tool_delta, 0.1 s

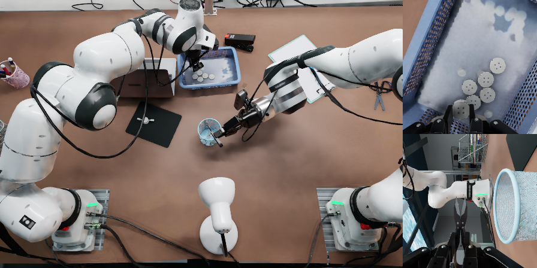R 43 872 294, -87 0 -49, 0 100 0, 17. L -54 971 653, -1 100 0, 53 1 -85, 27. Camera 1028, -2 95 32, 100 2 0

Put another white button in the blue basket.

R500500500500500500499 L505492508499501501473
